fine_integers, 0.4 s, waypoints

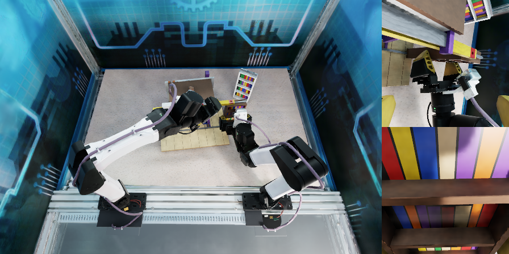R 359 -182 114, 96 11 -26, 11 -99 0, 84. L 284 -59 260, 54 -58 -61, 17 -63 76, 92. Camera -152 -7 942, 48 2 -88, 0 -100 -2
35933,-18240,11351,-24340,-1301,-18694,8383,28411,-5858,26039,22284,5050,5724,9162

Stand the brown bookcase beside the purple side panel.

35772,-16251,11250,-24444,-1048,-18838,4307,28416,-5856,26056,22270,5050,5731,9291
